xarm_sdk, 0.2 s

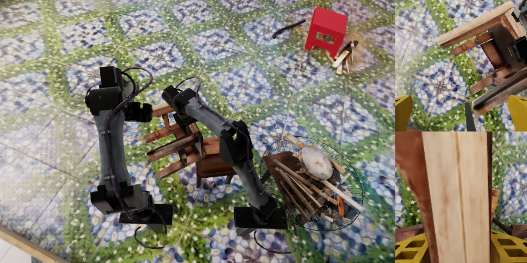R 386 76 548, 33 -12 -94, 40 -88 25, 41. L 276 270 748, 47 -1 -88, -3 -100 0, 93. Camera -183 43 1398, 52 -1 -85, 3 -100 3
right.set_servo_cartesian([386.3, 76.2, 548.2, 165.1, -13.9, 28.1])
right.set_gripper_position(373)
left.set_servo_cartesian([275.9, 269.7, 748.5, -179.7, -28.3, -1.9])
left.set_gripper_position(850)

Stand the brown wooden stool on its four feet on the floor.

right.set_servo_cartesian([395.6, 113.0, 539.5, 160.4, -16.1, 42.9])
right.set_gripper_position(0)
left.set_servo_cartesian([275.9, 269.6, 748.5, -179.7, -28.3, -1.9])
